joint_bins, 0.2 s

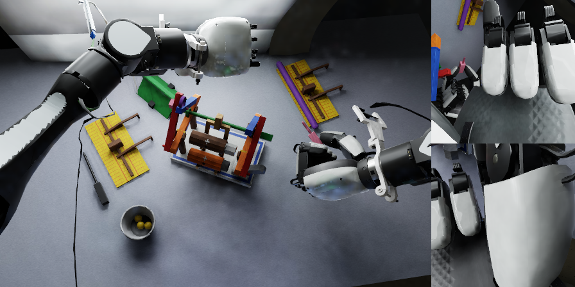R joints -31 -49 59 -119 47 -57, 429 -171 111, 71 -3 -70, 39 -82 43, 12, tips 23 92 79, 27 57 84, 23 74 8, 40 72 -2, 58 70 -13. L joints 9 -87 98 116 -40 1, 591 21 181, 20 0 -98, 17 -99 4, 90, tips 30 -133 70, 34 -18 82, 15 -76 6, 30 -74 -6, 46 -72 -18. Camera 166 40 744, 40 -2 -92, -6 -100 0

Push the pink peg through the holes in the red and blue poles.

146 126 127 91 149 141 0 128 128 128 128 128 128 128 128 128 128 128 128 128 128 128 128 128 128 128 128 128 250 128 128 128 128 128 128 128 128 128 128 128 128 128 128 128
